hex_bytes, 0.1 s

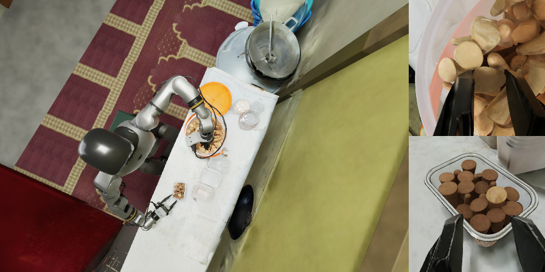R -168 984 -300, 67 44 59, 66 0 -75, 36. L 8 863 -12, 0 88 -47, -29 45 85, 21. Camera 1035, 0 100 4, 100 0 0

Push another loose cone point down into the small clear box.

8008008008008008009298127DF7AA8037FD7F7D1A
